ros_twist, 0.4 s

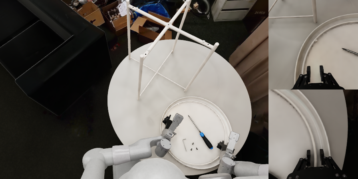R 169 -515 24, 46 -51 -73, -50 -83 26, 22. L 356 -214 53, 71 -44 -56, -56 -82 -7, 22. Camera 128 49 1113, 39 -4 -92, -11 -99 0

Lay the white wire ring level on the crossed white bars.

right_twist: {linear: {x: 0.002, y: -0.004, z: -0.012}, angular: {x: 0.23, y: -0.30, z: 0.04}}
right_gripper: {position: 0.000}
left_twist: {linear: {x: -0.003, y: 0.008, z: 0.001}, angular: {x: 0.00, y: 0.00, z: 0.00}}
left_gripper: {position: 0.022}
